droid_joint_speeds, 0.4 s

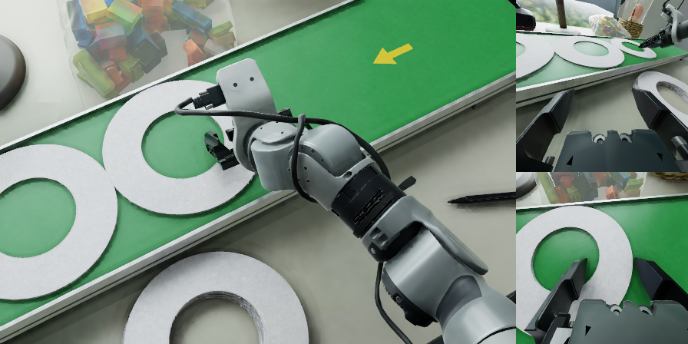R joints -54 -25 18 34 53 45 -26, 451 -162 48, 74 -5 -67, -7 -100 0, 66. L joints 3 27 11 -10 -26 23 -38, 305 164 51, 80 -53 -28, -50 -85 19, 83. Camera 64 26 673, 44 -25 -86, -49 -87 0

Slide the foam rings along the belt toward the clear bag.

[-0.04, 0.07, 0.02, 0.03, 0.00, 0.01, -0.03, 0.19, 0.00, 0.00, 0.00, 0.00, 0.00, 0.00, 0.00, 0.00]
